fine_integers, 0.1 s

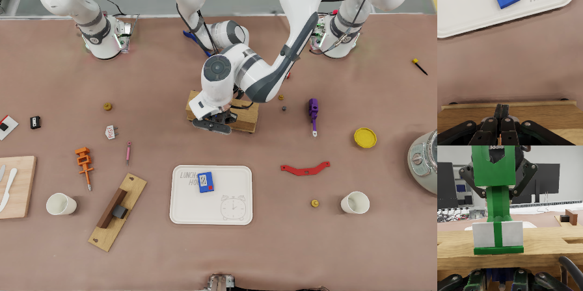R 358 13 79, 97 -21 -12, -21 -98 0, 26. L 438 -1 130, -2 0 -100, -23 -97 1, 0. Camera 852 20 1050, -33 -2 -94, -1 100 -2
35753,1339,7948,22335,-2409,19844,2585,43829,-58,12993,31169,-3559,-337,0

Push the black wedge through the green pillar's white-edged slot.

36446,1162,7956,22332,-2457,19840,2,42725,-163,12895,31207,-3418,-346,0
